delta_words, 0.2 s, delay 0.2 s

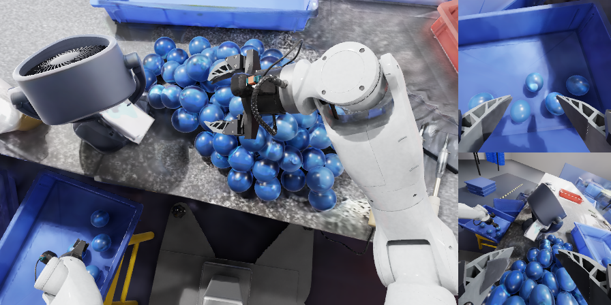R -33 502 250, -80 57 18, 4 -25 97, 78. L -523 1019 -60, -40 90 14, 44 5 90, 78. Camera 771, -1 96 28, 100 1 0

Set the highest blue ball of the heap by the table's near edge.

R right 138 down 73 away 37 tipnear 15 cw 8 tipright 14 open 1 L right 0 open 1
